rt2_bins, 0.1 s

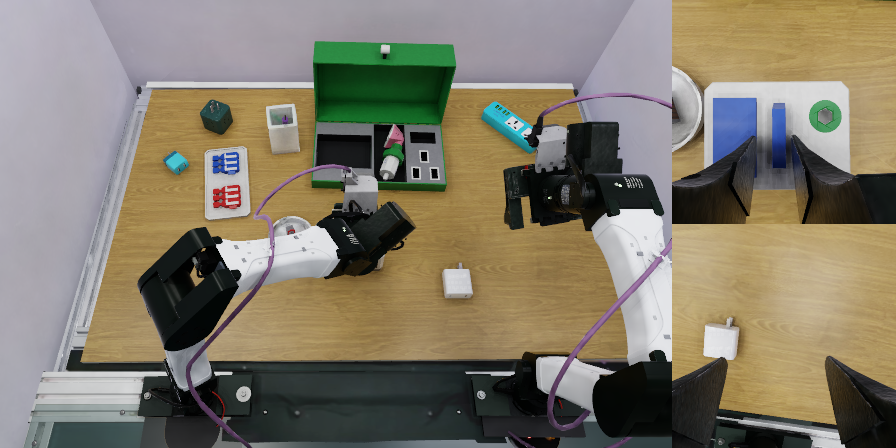R 276 -292 204, 57 11 -82, 19 -98 0, 78. L 293 16 89, 77 3 -63, 2 -100 -2, 27. Camera -172 50 947, 49 0 -87, 0 -100 0

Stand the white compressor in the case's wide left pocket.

0 128 128 128 128 128 128 11 128 128 128 128 127 128 199
